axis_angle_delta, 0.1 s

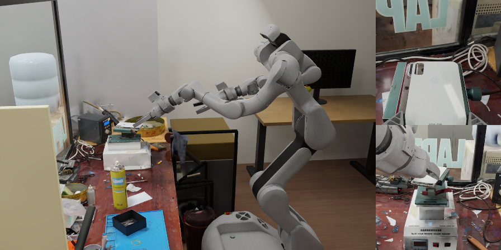R 336 -263 319, 93 -1 -37, 0 -100 2, 119. L 671 -229 256, 78 -26 -57, -31 -95 2, 60. Camera 603 1721 949, -10 -93 -34, -99 11 0

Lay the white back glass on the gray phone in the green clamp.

right gripper: 11.9
left position: 0.9 0.7 -0.1; rotation: 0.81 -0.41 0.42 0.9; gripper: 5.6
